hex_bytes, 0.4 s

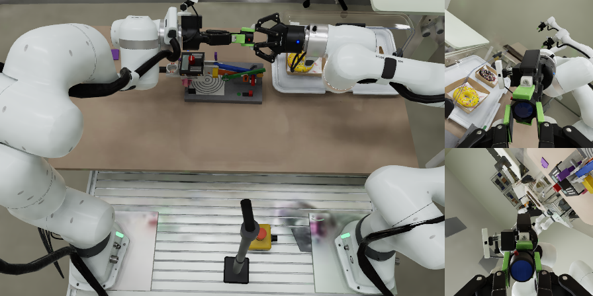R 63 774 702, -98 8 16, -4 76 -65, 34. L 46 777 699, 100 8 4, 8 -64 -76, 34. Camera 1051, 0 91 42, 100 0 0

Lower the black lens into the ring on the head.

7F87F77FF80080080073D8078037FD800800800FFD
